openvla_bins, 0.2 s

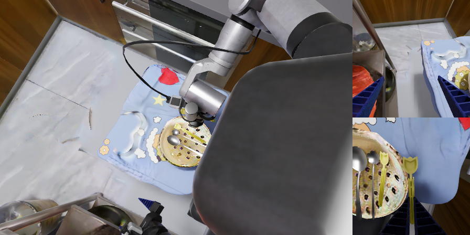R 87 -8 994, -1 18 98, 31 -93 18, 9. L -147 313 845, -66 -33 67, 55 -82 14, 103. Camera 1093, 0 -18 -98

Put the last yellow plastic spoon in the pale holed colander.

111 166 115 127 133 126 0 128 128 128 128 128 128 255
